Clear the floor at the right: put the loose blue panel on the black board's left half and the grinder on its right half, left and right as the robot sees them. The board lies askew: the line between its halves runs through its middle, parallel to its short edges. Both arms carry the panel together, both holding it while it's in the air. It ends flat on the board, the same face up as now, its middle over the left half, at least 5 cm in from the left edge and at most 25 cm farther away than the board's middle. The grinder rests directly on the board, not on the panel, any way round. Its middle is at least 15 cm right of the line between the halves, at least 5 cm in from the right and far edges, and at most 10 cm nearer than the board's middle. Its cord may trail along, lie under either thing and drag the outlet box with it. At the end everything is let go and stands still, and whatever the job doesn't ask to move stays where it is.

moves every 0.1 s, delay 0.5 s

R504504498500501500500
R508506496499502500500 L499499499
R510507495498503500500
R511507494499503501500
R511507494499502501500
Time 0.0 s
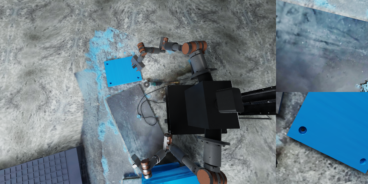C578 R491794377472596499435483574071e562768415 L494789154471596500440481578072e562773184

R510508495499502500500e510503503
R510508495499503500500e509502504
R508506496
R508506496499502500500
R510506495499503500500
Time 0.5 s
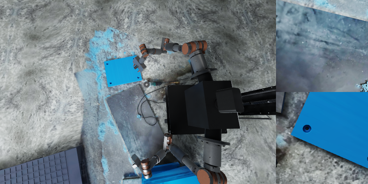C578 R496798375472596499440483578071e567771415 L494789154471596500440481578072e562773184

R510507495499502500500
R510507494499502501500
R510507495499503501500
R510508495498503500500e494471543
R511508497500501500500
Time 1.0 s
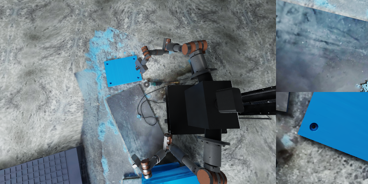C578 R501802374472596499444485582071e572772417 L494789154471596500440481578072e562773184

R509505499501501500500
R507504500500501500500
R508506496499502501500
R510507497500502501500e482465520
R509506498500501500500
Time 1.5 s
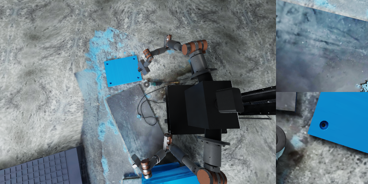C578 R507807370471596498450487586071e573765427 L494789154471596500440481578072e562773184

R508506497500502500500e490483506
R509506495499502501500e488483505
R508505495499502501500
R507505496
R507505495499501500500
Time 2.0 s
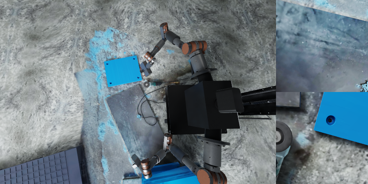C578 R512811369471596498454488588072e565747441 L494789154471596500440481578072e562773184

R509506495499503501500
R509506495499503501500e491492499
R509506495
R509507494499502500500
R509507494499503500500
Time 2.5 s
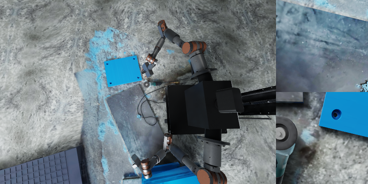C578 R517815367470595498459489590072e562741442 L494789154471596500440481578072e562773184

R510507494499502501500
R508505495499501501500
R506505495499502500500
R508506494499503500500
R510507494499502500500
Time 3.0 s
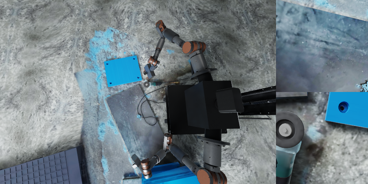C578 R522820365470595499465490593072e560739442 L494789154471596500440481578072e562773184

R510507494499502501500
R510507494499502501500
R509507494499502500500
R510507494499503500500
R509506494
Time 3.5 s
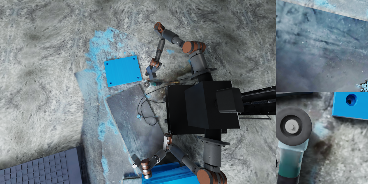C578 R527823363468595498470492595072e559741440 L494790154471596500440481578072e562773184

R508506494499501500500
R509506494498503500500e498503496
R510507495499503500500e497503495
R508507494499502501500
R509507493498502501500
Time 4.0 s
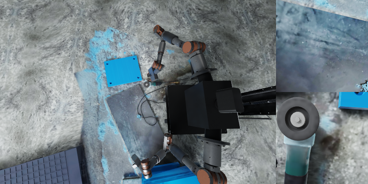C578 R532827361468595498475493596072e559744438 L494790154471596500440481578072e562773184

R511507495499502500500
R510507495499502500500
R508506495499502500500e496503494
R508505495499502500500e494502493
R505504494
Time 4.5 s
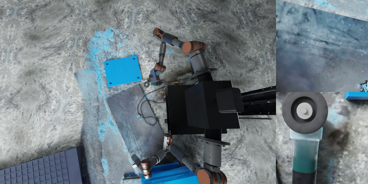C578 R537831359467594498480495598072e560747436 L494790154471596500440481578072e562773184

R505504495499501501500
R505504496499502501500
R506504497e495502495
R505503497500501500500e493500494
R503502496
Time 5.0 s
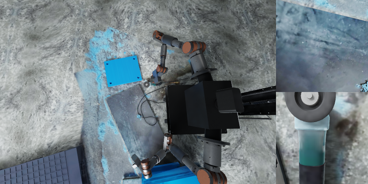C578 R542835356467594498484497599072e561750434 L494790154471596500440481578072e562773184

R502502496499501500500
R503502497
R502501497
R502501497500501501500e492499495
R501501497e491498495
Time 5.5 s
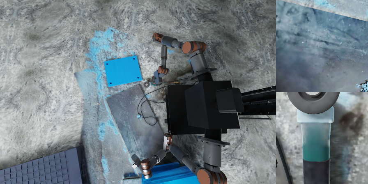C578 R546838355466594498487498599072e561752432 L494790154471596500440481578072e562773184

R500500496
R501501497499500500500
R501501498
R500500499
R500500498e491498495
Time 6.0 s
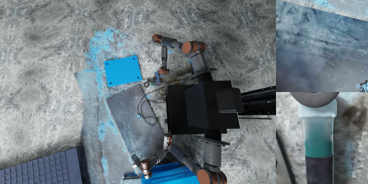C578 R548839355466594498490498599072e560753431 L494790154471596500440481578072e562773184

R501500498500501500500e490497494
R499500497
R499500497
R501500497
R501500497499500501500
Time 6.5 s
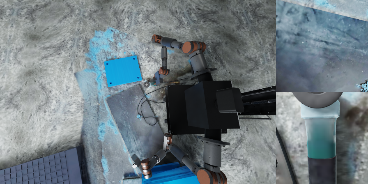C578 R549840355467594498490498600072e559753430 L494790154471596500440481578072e562773184

R500501498e492498496
R501501498e490497494
R499499497
R499499498
R499499498
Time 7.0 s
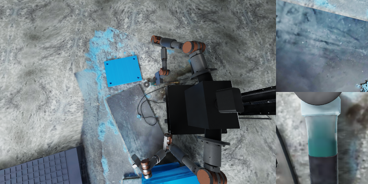C578 R549840354466594498491499600072e557753429 L494790154471596500440481578072e562773184

R499499498
R499499499
R499499499
hold
R499506499
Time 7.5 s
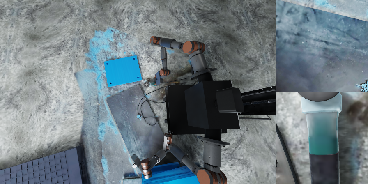C578 R550841353466594498492499600072e556753428 L494790154471596500440481578072e562773184

R499512499
R500513500
R501513499500498500500
R501514499
R501510500
R501509500e495500496
R500512500500498500500e495500496
R499513499
R500514500
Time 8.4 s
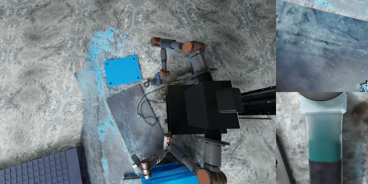C578 R549848353465594497490499599072e556754426 L494790154471596500440481578072e562773184

R500514499500499500500
R501509499
R499509500
R496512500
R496513500
